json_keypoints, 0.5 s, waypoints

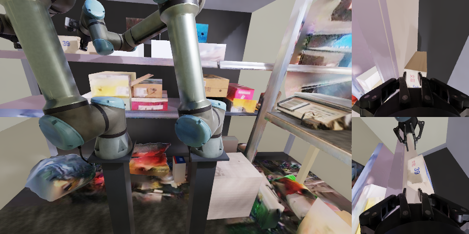R 391 450 51, 73 57 -38, 46 0 89, 38. L 395 686 54, 88 -37 -28, 29 -3 96, 37. Camera -565 -1 -2, 93 -10 -36, -8 -100 5
{"right": {"points": [303.7, 380.7, 96.4, 377.3, 449.5, 25.0, 404.2, 449.7, 76.5]}, "left": {"points": [288.8, 731.2, 87.7, 403.3, 685.4, 81.4, 386.7, 687.4, 26.5]}}

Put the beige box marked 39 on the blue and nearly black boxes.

{"right": {"points": [304.4, 388.0, 93.1, 378.1, 457.5, 22.7, 404.9, 457.2, 74.1]}, "left": {"points": [289.9, 739.3, 86.2, 404.3, 693.4, 80.6, 387.5, 694.9, 25.1]}}
